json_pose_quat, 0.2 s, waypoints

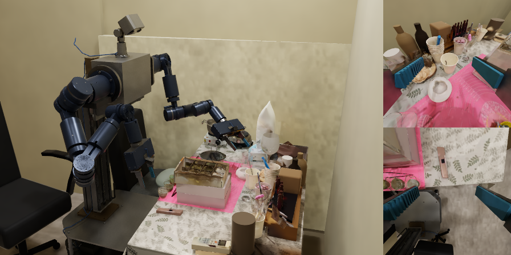R 301 -358 153, 25 1 -97, 1 -100 -1, 92. L 599 75 179, 71 -52 -48, -59 -81 0, 81. Camera 959 -1611 900, -32 88 -34, 94 35 0
{"right": {"position": [0.301, -0.358, 0.153], "rotation": [0.004, -0.992, -0.003, -0.127], "gripper": 0.092}, "left": {"position": [0.599, 0.075, 0.179], "rotation": [0.159, 0.817, -0.265, 0.487], "gripper": 0.081}}

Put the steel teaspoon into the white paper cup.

{"right": {"rotation": [0.004, -0.992, -0.004, -0.126]}, "left": {"position": [0.577, 0.091, 0.202], "rotation": [0.158, 0.818, -0.269, 0.483], "gripper": 0.092}}
